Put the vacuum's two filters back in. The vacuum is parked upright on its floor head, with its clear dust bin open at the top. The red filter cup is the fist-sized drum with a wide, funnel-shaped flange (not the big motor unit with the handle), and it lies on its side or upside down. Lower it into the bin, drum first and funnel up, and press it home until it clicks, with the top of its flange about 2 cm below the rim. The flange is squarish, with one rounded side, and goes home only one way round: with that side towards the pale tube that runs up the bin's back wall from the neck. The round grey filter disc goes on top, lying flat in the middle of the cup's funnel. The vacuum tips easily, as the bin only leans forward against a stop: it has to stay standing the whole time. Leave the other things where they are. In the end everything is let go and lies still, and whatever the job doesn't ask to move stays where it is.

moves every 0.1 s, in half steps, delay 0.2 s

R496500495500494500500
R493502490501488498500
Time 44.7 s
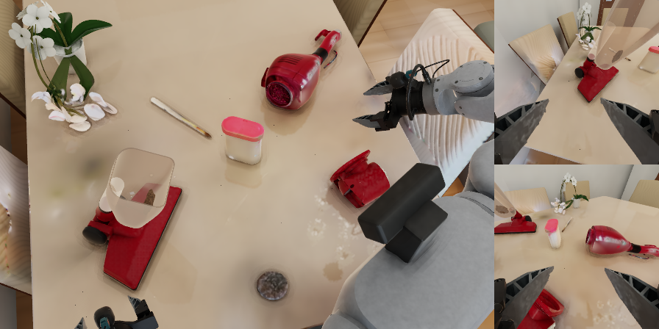C557 R561735440425558533541501591082e653655372 L435735324461559571589502546083e490672210

R484504481504478498485
R478504472506468499485
R473506469506464499481
R473508469504462498487
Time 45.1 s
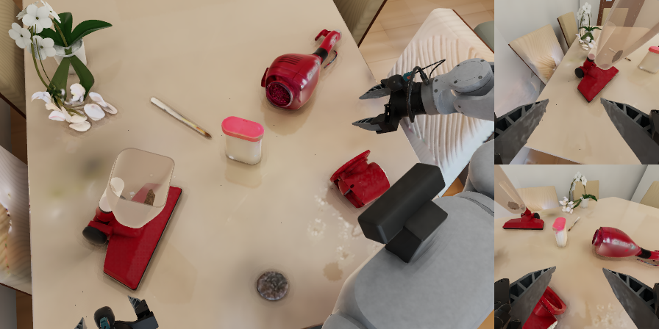C557 R558736436421558522526499597068e652656374 L435735324461559571589502546083e490672210

R472506467504460498482
R472506467506462499487
R473506469506462499482
R475508470504462498488
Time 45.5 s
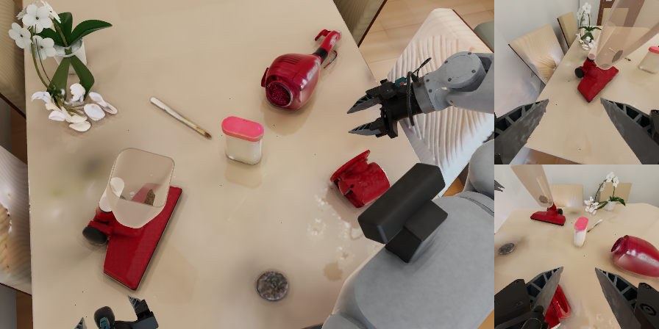C557 R553737428419558501498495600045e649657380 L435735324461559571589502546083e490672210

R488506482503462492489
R503506490501464488494
R521502508501466486500
R536504516498468482500
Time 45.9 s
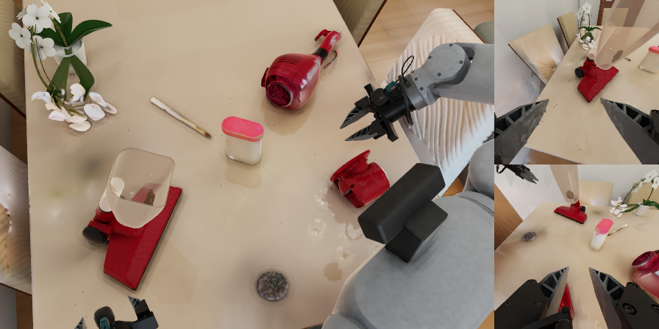C557 R552739423425563480470495595029e644659386 L435735324461559571589502546083e490672210

R538504522500470480500
R539504521500468480500
R536502521500468480500
R530502519500474483500
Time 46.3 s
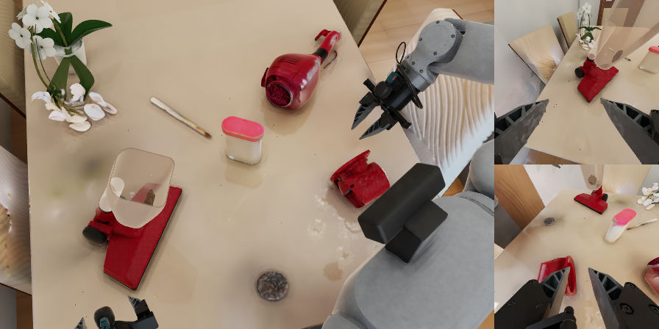C557 R561740425442572462448503585029e638661393 L435735324461559571589502546083e490672210

R519500514498482489500
R518502513500484490500
R516502512500484490500
R511500508500488493500
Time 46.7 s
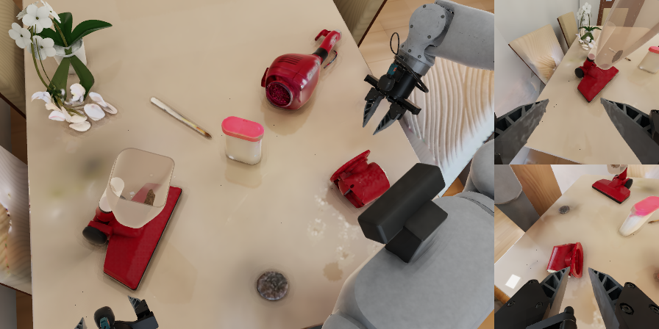C557 R568741428457577453436510576029e632662398 L435735324461559571589502546083e490672210

R510500507501490496500
R510500507499492494500
R505500506501494496500
R505500504500494497500
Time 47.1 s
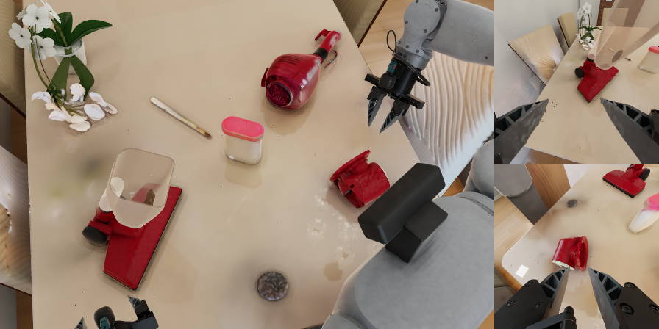C557 R570741429465579449431514571029e629663400 L435735324461559571589502546083e490672210

R508500503500494497500
R506502505501494496500
R505502504501494496500
hold
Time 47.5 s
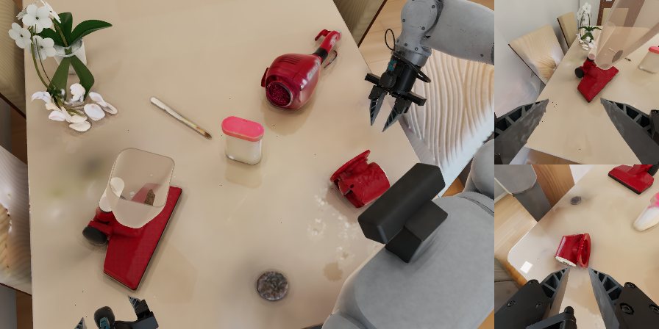C557 R572741429469580448428516568029e628663401 L435735324461559571589502546083e490672210

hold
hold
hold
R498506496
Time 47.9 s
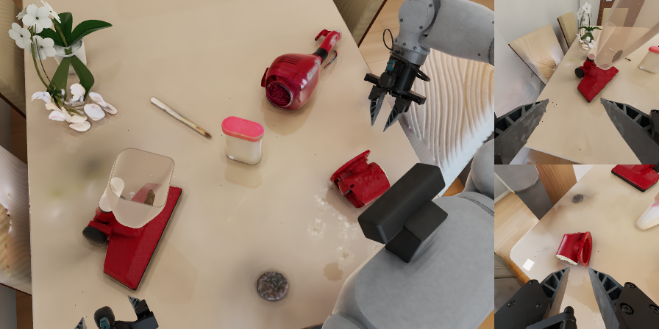C557 R572742430471580448427517567029e627663401 L435735324461559571589502546083e490672210

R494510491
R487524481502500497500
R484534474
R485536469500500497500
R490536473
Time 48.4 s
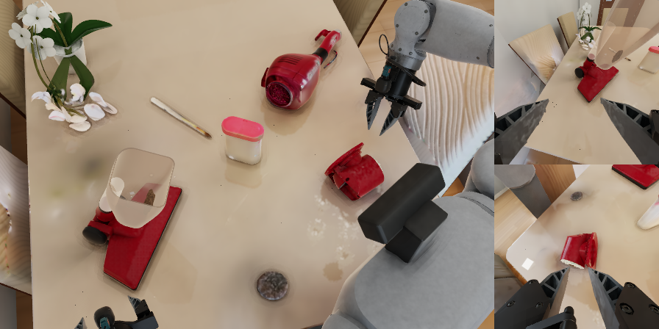C557 R569746427471581449428516567029e627663401 L435735324461559571589502546083e490672210

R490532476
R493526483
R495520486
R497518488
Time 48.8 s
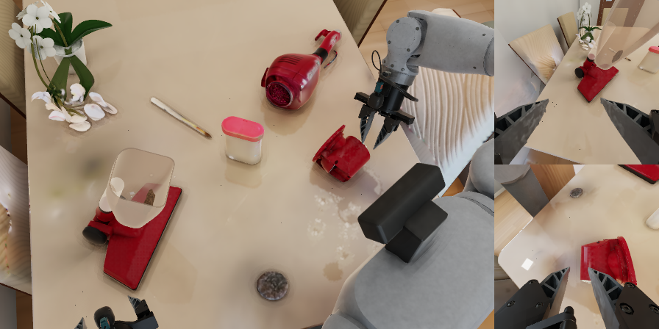C557 R567752423472581449428517567029e627664401 L435735324461559571589502546083e490672210

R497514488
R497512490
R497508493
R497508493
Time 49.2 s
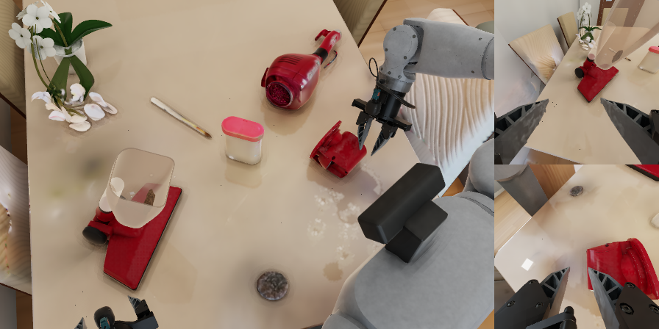C557 R566754421472581449428517567029e626665402 L435735324461559571589502546083e490672210

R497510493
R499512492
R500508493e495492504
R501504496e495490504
